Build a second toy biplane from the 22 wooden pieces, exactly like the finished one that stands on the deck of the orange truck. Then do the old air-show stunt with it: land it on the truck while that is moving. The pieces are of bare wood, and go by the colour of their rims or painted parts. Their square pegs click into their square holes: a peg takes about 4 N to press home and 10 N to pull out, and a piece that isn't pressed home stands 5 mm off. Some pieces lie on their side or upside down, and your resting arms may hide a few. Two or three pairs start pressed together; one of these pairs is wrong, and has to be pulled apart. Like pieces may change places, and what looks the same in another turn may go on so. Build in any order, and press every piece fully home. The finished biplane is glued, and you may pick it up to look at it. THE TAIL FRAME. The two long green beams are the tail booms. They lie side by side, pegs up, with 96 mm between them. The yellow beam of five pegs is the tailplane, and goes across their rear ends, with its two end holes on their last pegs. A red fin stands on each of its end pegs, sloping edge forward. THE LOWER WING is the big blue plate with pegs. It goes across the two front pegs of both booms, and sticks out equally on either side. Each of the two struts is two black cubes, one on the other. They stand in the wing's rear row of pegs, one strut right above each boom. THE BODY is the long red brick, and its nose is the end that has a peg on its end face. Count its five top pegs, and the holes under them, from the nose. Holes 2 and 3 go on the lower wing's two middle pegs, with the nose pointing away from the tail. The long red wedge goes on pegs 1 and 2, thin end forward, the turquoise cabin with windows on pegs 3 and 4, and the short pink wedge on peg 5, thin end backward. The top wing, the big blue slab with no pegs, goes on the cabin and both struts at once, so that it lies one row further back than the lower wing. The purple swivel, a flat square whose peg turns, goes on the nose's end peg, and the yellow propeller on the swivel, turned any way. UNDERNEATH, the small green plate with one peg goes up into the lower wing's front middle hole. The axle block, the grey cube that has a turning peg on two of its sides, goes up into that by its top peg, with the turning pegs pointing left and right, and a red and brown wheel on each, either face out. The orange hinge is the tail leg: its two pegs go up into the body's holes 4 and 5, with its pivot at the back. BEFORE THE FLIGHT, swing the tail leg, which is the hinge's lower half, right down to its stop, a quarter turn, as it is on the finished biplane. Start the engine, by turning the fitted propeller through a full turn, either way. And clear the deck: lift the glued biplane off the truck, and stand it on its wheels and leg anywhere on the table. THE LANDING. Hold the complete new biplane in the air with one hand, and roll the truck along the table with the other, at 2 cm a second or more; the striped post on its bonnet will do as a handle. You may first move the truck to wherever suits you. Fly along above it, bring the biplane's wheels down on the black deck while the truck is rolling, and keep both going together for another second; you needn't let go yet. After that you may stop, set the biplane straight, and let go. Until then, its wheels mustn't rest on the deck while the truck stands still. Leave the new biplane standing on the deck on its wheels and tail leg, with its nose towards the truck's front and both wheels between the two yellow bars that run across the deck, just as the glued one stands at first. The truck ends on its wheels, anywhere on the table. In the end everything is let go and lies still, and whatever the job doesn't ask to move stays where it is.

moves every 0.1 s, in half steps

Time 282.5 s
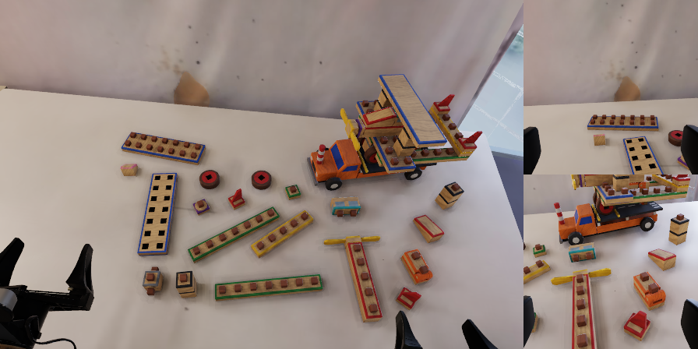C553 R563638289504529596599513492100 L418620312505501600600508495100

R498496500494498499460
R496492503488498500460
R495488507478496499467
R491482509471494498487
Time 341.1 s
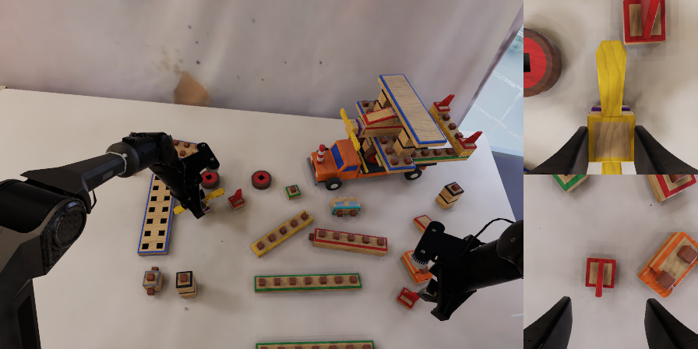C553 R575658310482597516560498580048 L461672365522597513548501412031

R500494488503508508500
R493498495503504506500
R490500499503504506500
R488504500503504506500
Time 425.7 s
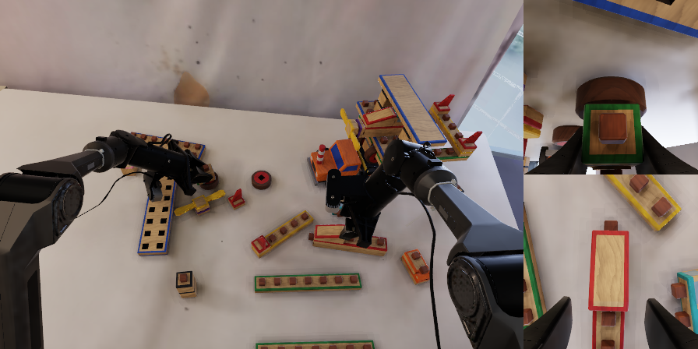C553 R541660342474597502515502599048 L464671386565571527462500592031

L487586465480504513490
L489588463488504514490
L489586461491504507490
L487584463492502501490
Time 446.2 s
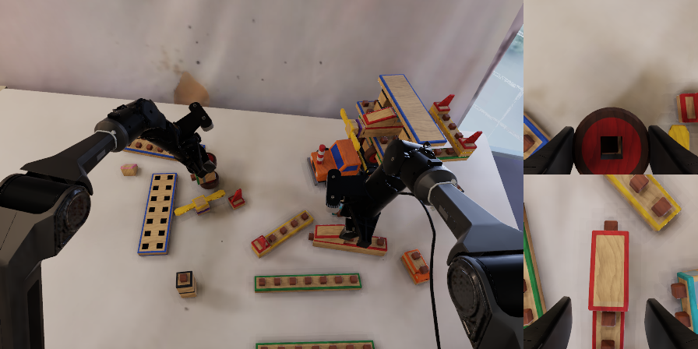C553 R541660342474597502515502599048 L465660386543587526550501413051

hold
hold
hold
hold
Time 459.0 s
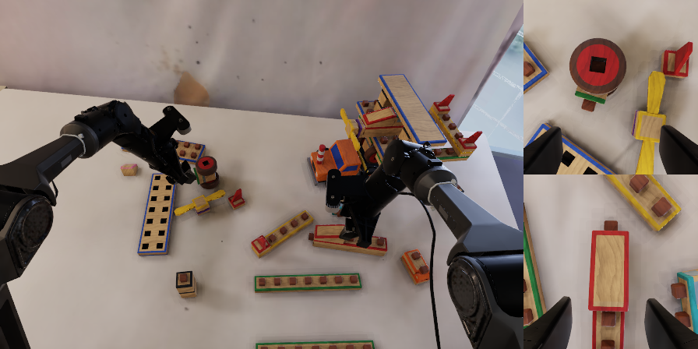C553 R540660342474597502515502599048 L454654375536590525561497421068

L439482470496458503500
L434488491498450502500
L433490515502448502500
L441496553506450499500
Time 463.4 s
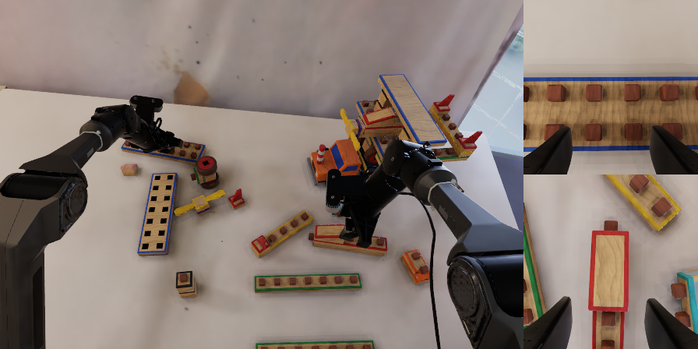C553 R540660342474597502515502599048 L432670408512587549597499477055

L507524507
L507522507
L507524507
L507522507
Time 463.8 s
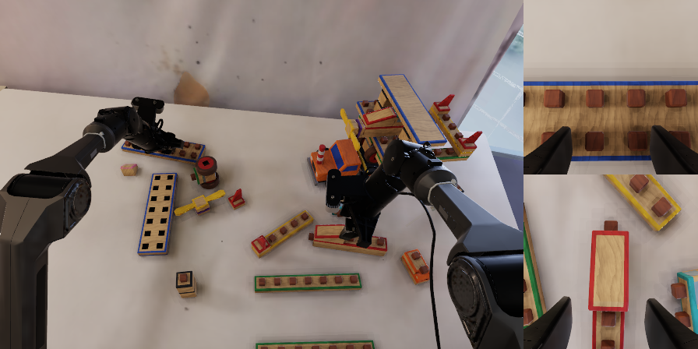C553 R540660342474597502515502599048 L432672410512587549597499477055

L506516503
L506512499
L508510499
L508508499
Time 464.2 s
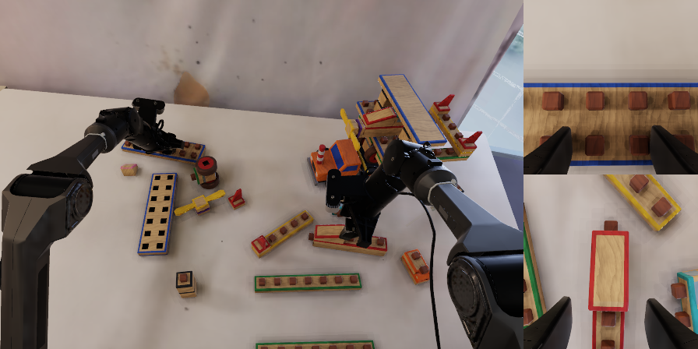C553 R540660342474597502515502599048 L432673410512587549597499477055

L506508497
L508508497
L506508497
L504508497
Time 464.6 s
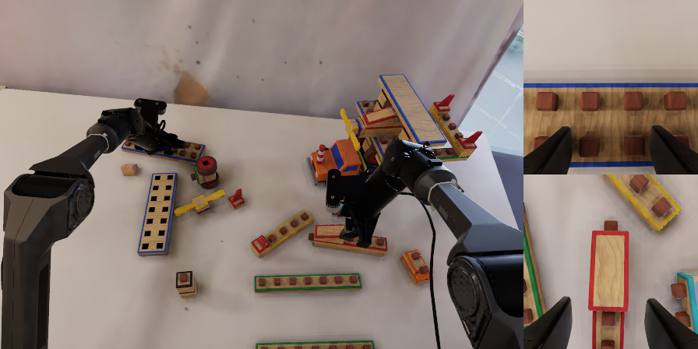C553 R540660342474597502515502599048 L433674410512587548597499477055

L500504498
hold
hold
hold
L500500500500500500460
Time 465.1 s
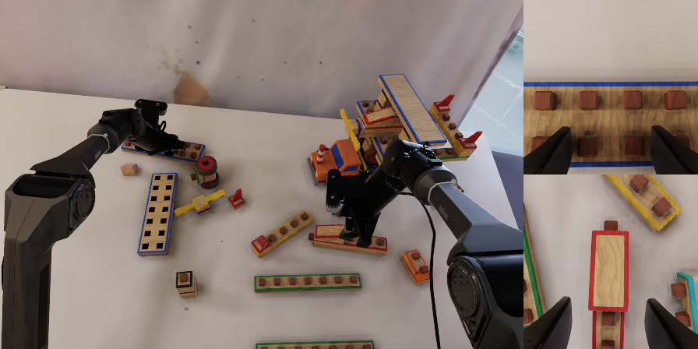C553 R540660342474597502515502599048 L433674410512587548597499477050

L500500498500500500460
L500500498500500500460
L500500498500500500460
L499478496500500500460
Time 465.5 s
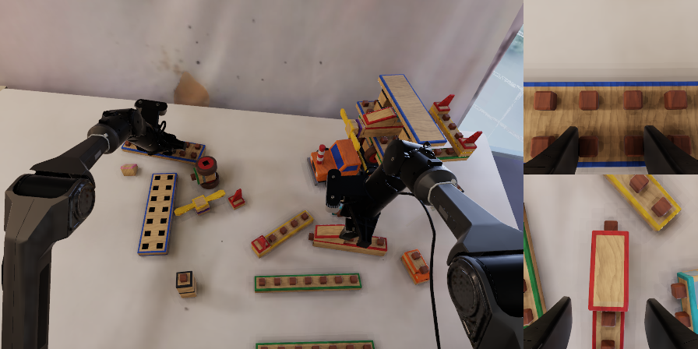C553 R540660342474597502515502599048 L433674410512587548597499477045

L497458496
L483432478498490500490
L471408464498480500490
L456394441502466500490
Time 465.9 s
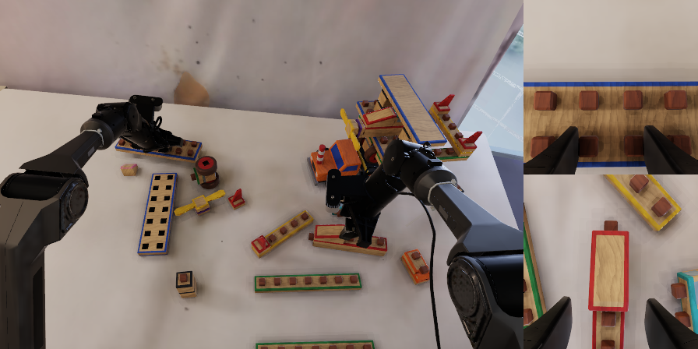C553 R540660342474597502515502599048 L432669407510588546598499481045

L444394427502458498490
L443414423504460497490
L446428429504462497490
L449440434506466499490
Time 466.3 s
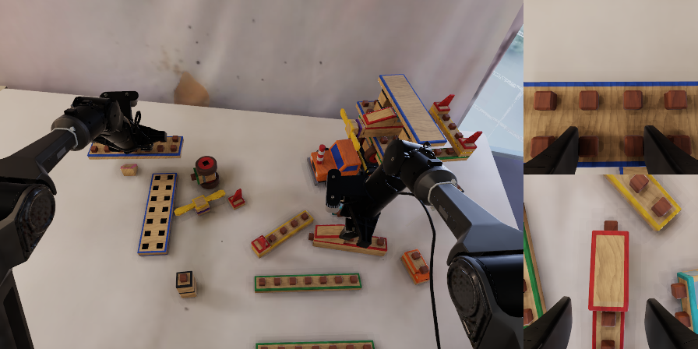C553 R540660342474597502515502599048 L423654393499588547600500504045

L451448434506466499490
L450454432508466499490
L453460434508466499490
L451470434508466499490
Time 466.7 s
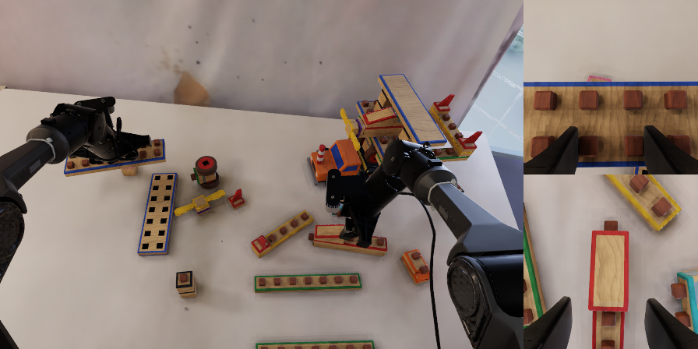C553 R540660342474597502515502599048 L417649381490588547597500522045

L448480432508464499490
L454486442506468499490
L452500442506464499490
L450510442506462499490
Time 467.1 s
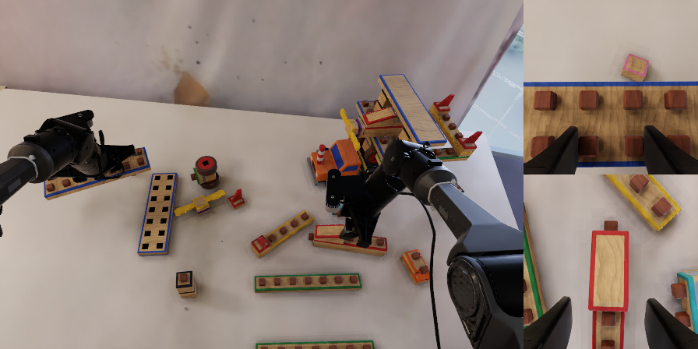C553 R540660342474597502515502599048 L410649370481587545591500540045

L457510453506468499490
L456522458504466499490
L454532462504464499490
L459530467502468500490
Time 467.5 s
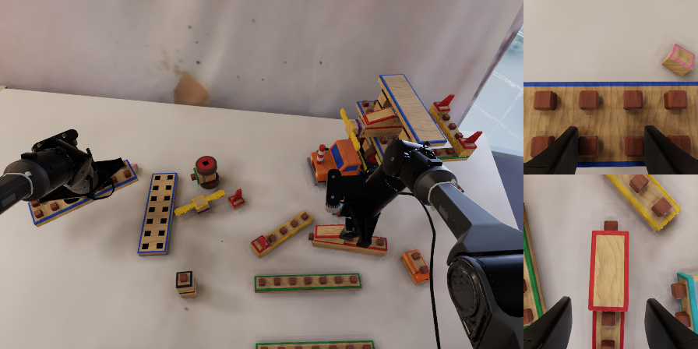C553 R540660342474597502515502599048 L403654362472587541582499557045

L459540467502468500490
L459550469500466500490
L462554471500468500490
L466556472500472500490
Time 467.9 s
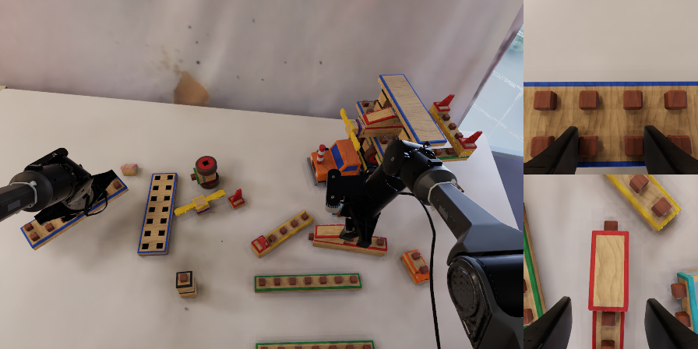C553 R540660342474597502515502599048 L398662356466587535571499570045

L470548476500476500490
L475542479500480500490
L477534483500484502490
L484530488498490502490
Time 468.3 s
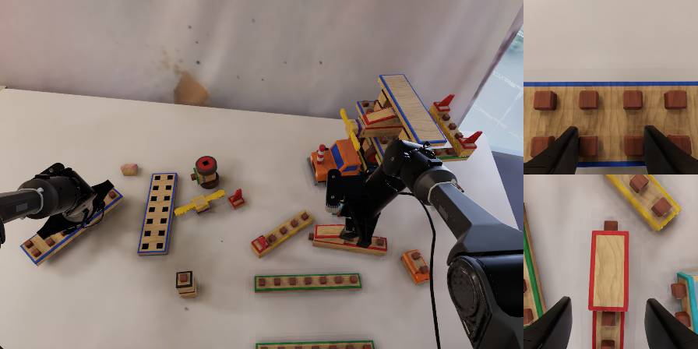C553 R540660342474597502515502599048 L396668353463587533564499577045

L487526492498494502490
L491522495
L491522495
L492520497
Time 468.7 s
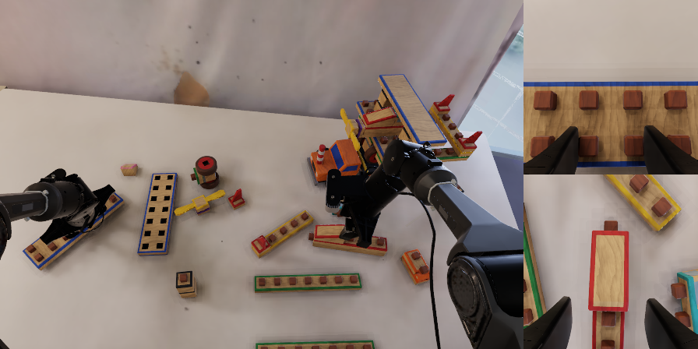C553 R540660342474597502515502599048 L395672353462587532563499578045

L492520497
L491518495
L491512495
L491506495
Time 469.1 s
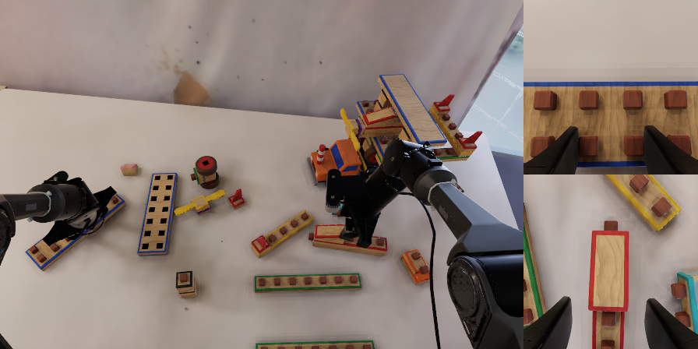C553 R540660342474597502515502599048 L395674353462587533563498578045

L493506493
L493506493
L493506493
L493506493
L493506495
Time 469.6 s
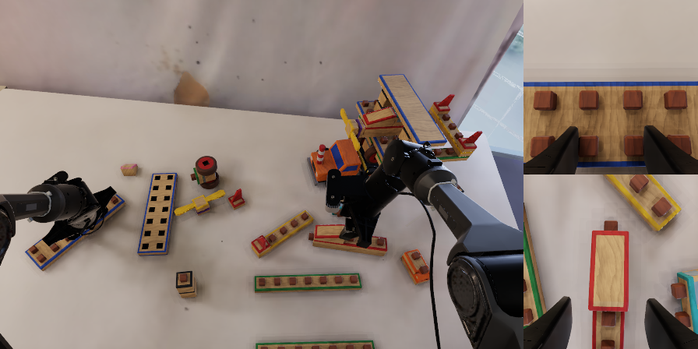C553 R540660342474597502515502599048 L395674353462587533563498578045

L495506495
L495504495
L495504495
L497504496
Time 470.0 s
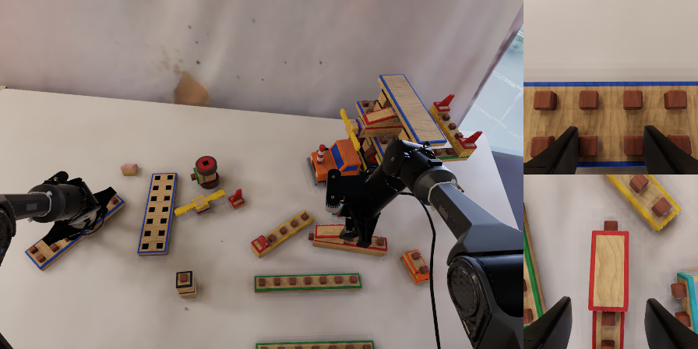C553 R540660342474597502515502599048 L395674353462586533563499577045

L500500500500500500514
L505496503502502500507
L512478496502502500505
L519456493
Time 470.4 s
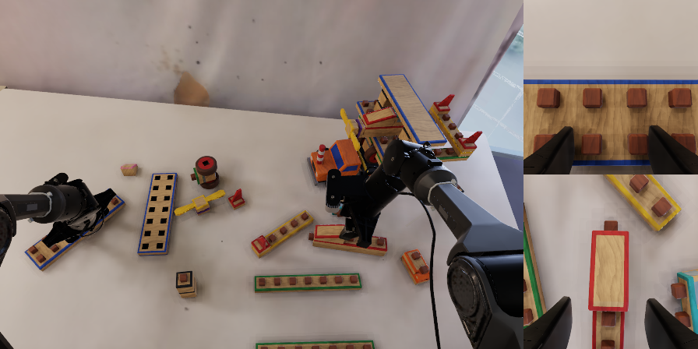C553 R540660342474597502515502599048 L395675352462587532563499578052

L514446486494508503500
L505448481486514504500
L495462480476524505500
L490470485475532506500
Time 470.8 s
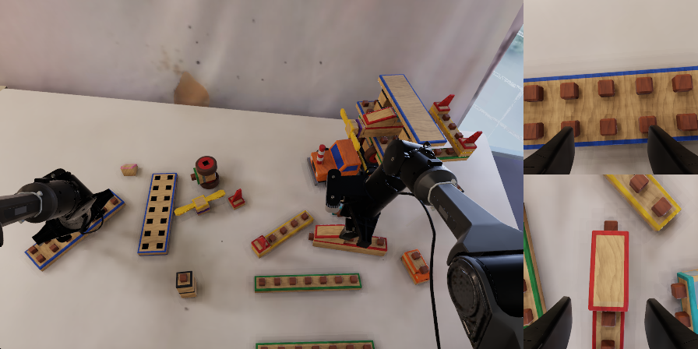C553 R540660342474597502515502599048 L395669348462589526569508572052

L486476488472536504500
L485480490472538500500
L485482494473540498500
L487484496475540495500
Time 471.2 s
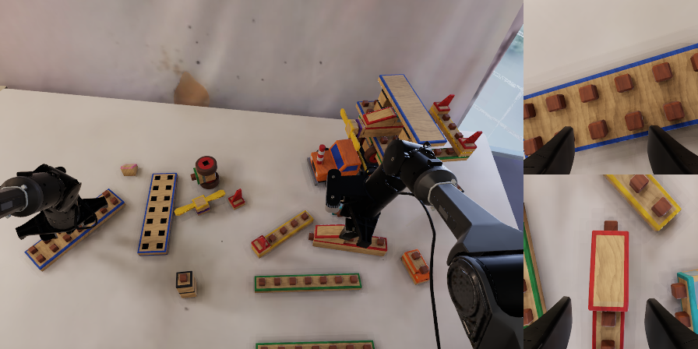C553 R540660342474597502515502599048 L391668345466593517582520554052

L492488497479542493500
L494490499479542493500
L496490501481544491500
L496490503482546488500
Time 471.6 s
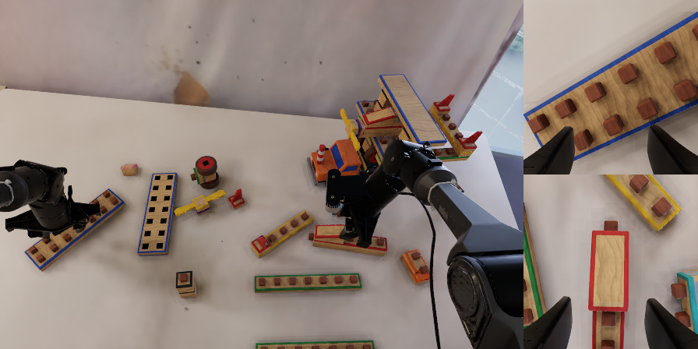C553 R540660342474597502515502599048 L389668343474596511592522532052

L499490504486546486500
L501490506488546486500
L503488510492548485500
L504486512494548485500
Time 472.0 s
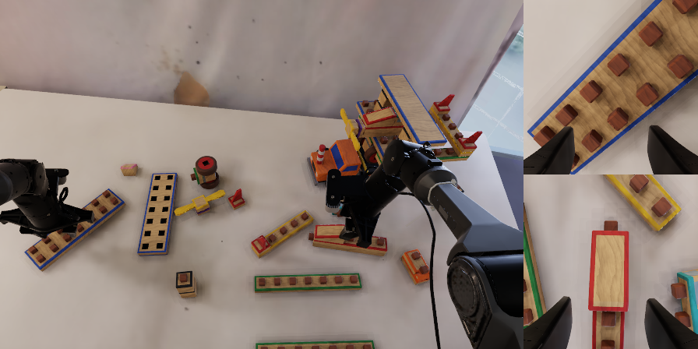C553 R540660342474597502515502599048 L388668342484598507599516507052

L504484516498550484500
L504482516500550484500
L505480520504550483500
L505478522506550483500
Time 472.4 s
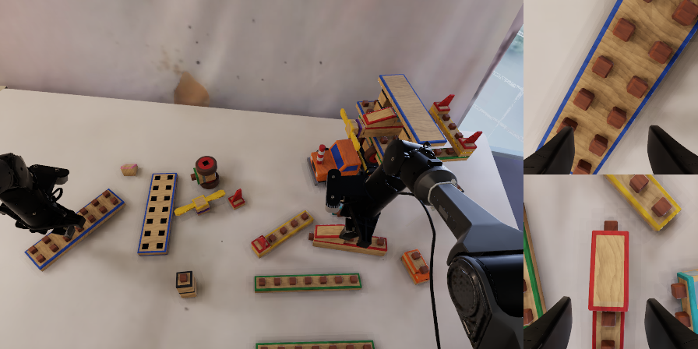C553 R540660342474597502515502599048 L387668342494600507599507485052

L505478524510548485500
L507476525512548484500
L506476527516548486500
L506476529518550487500
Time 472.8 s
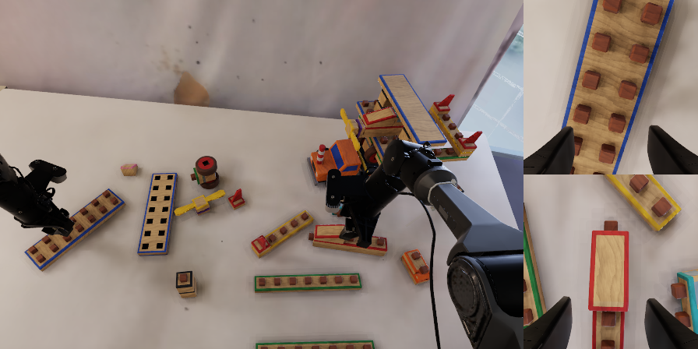C553 R540660342474597502515502599048 L387666344507599511591499458052

L504476530519546489500
L504478530519542491500
L506486527517530494500
L507496523514520496500
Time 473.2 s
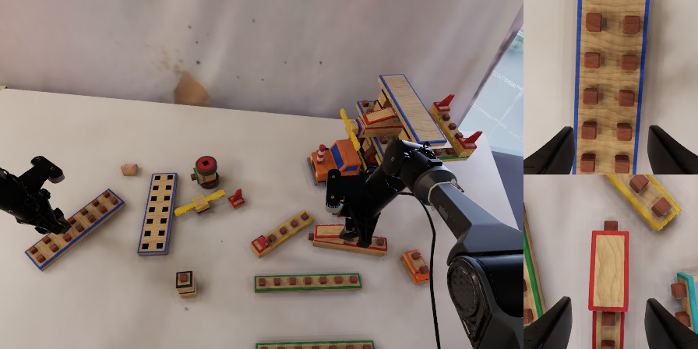C553 R540660342474597502515502599048 L387665347514598516580498440052

L509500523510512497500
L507502521510508499500
L505502522510506499500
L505496520510504501500
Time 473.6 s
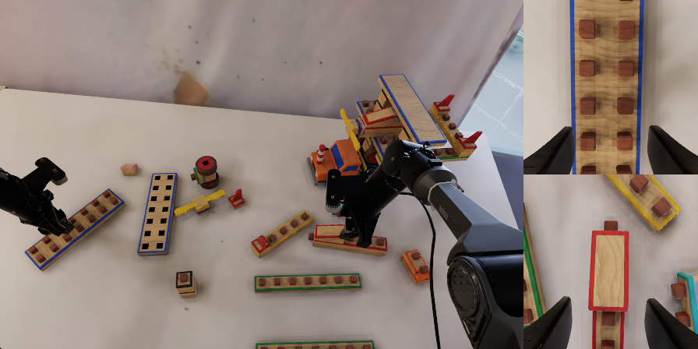C553 R540660342474597502515502599048 L388667348517597516578497437052

L504494516508502499500
L504492514506502499500
L504490514506502499500
L504490514506502501500
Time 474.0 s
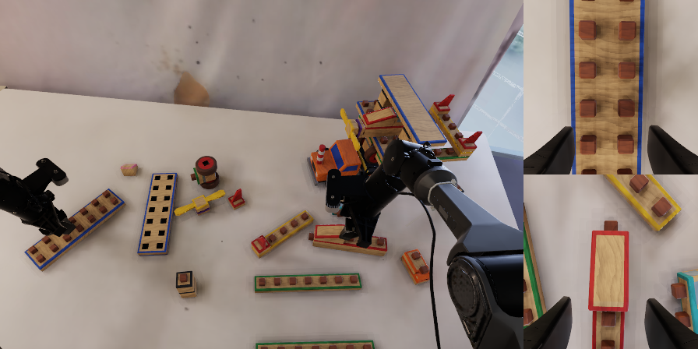C553 R540660342474597502515502599048 L388668348517597517578497437052

L504488514506502501500
L504488512506502501500
L501490510
L501490508
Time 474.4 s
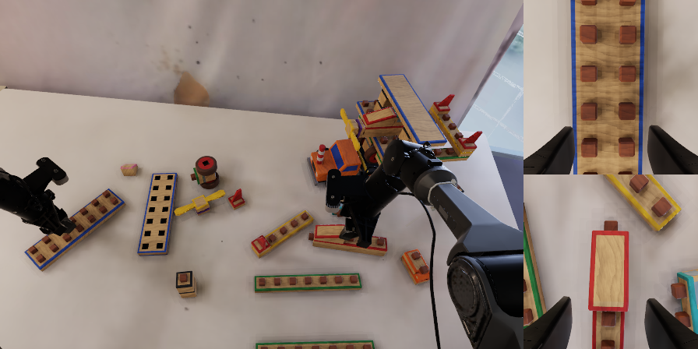C553 R540660342474597502515502599048 L388668349517597518578498437052

L499492506
L499494504
L501496504
hold
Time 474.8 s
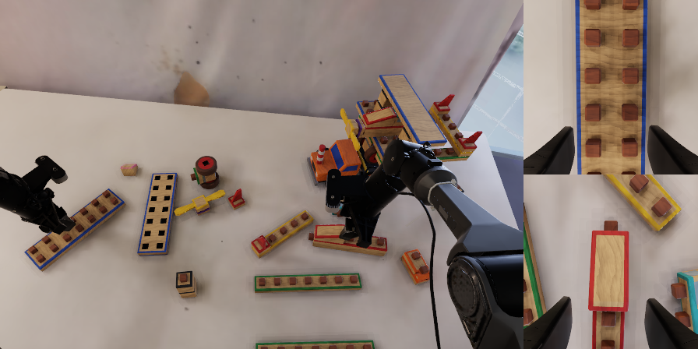C553 R540660342474597502515502599048 L388667349517597519578499437052

hold
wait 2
L505518503500502500533
L509534507500502500533
L507532505500502498520
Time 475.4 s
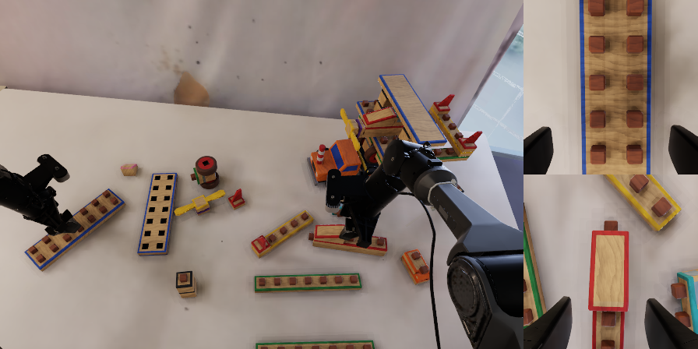C553 R540660342474597502515502599048 L388668351516596521577501436083

L510542499
L510542497
L510544497
L507538495
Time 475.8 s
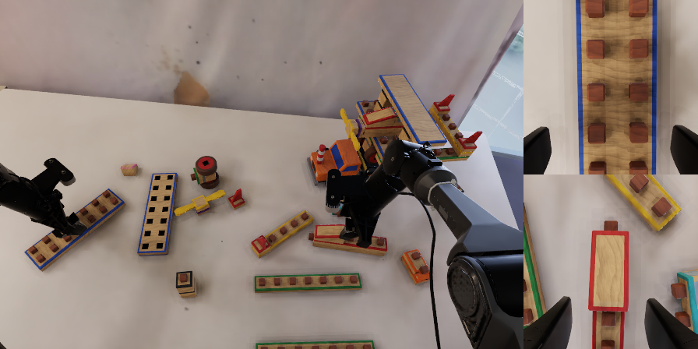C553 R540660342474597502515502599048 L389672352517596521577501436085

L507534495
L507532493
L507532493
L509532493
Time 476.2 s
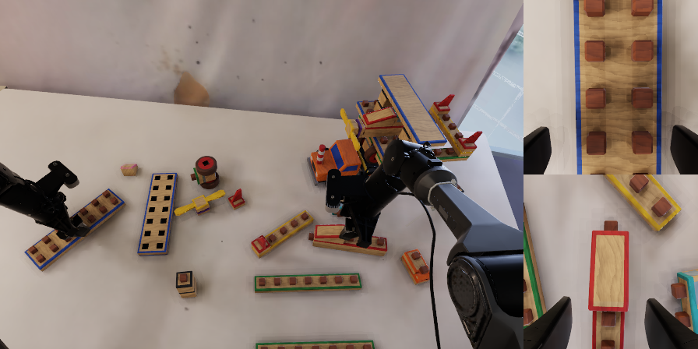C553 R540660342474597502515502599048 L390675353516596521577501436085

L507532493
L507526491
L505520489
L505516489
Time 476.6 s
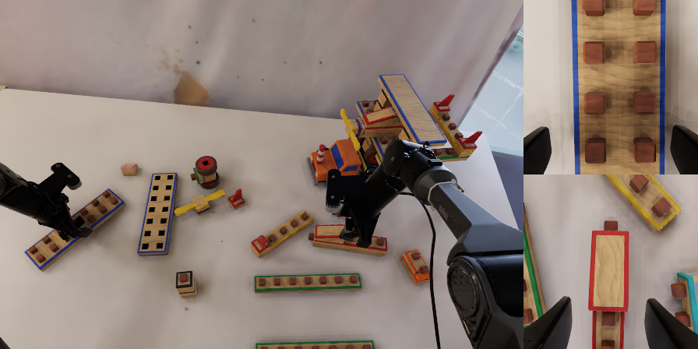C553 R540660342474597502515502599048 L390677353517596521577501436085

L505514489
L507514489
L505516489
L505512489
L503508494
L501504496
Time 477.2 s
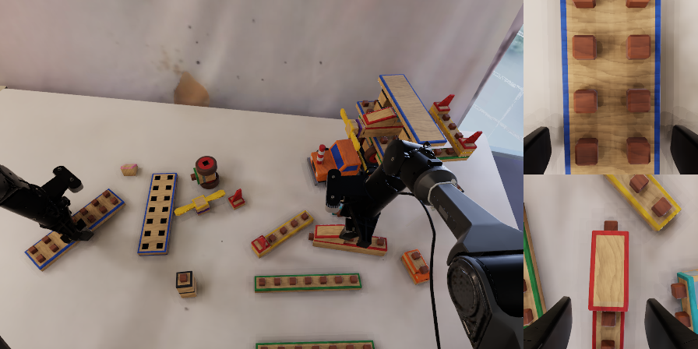C553 R540660342474597502515502599048 L391678352517597519577499436085

hold
hold
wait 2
L500500500500500500460
L500500500500500500460
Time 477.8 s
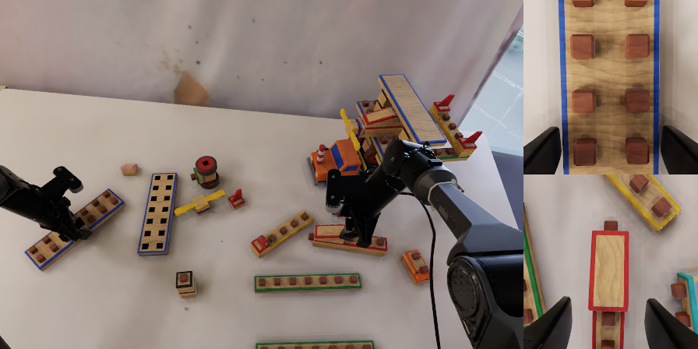C553 R540660342474597502515502599048 L391679352518597519577499436071

L500500500500500500460
L500500500500500500460
L502480498500500500460
L504458497498500500460
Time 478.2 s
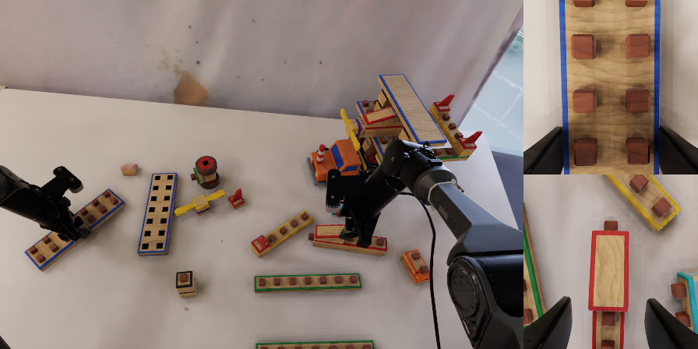C553 R540660342474597502515502599048 L391678352518597519577499436063

L531436494498498500490
L555420492498496502490
L585414486500492502490
L601416474498488502490
